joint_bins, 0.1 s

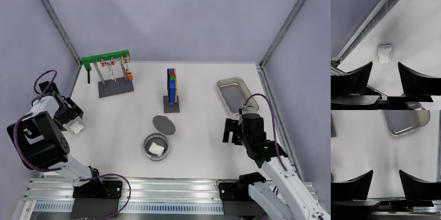R joints 12 43 29 -32 11 11, 223 -283 104, 71 -4 -71, -6 -100 0, 84. L joints 29 96 64 -38 -7 -19, 292 477 68, 23 26 -94, 76 -65 1, 80. Camera -110 12 854, 52 2 -85, 2 -100 -1

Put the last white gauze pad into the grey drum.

128 128 128 128 128 128 255 128 128 128 128 128 128 244
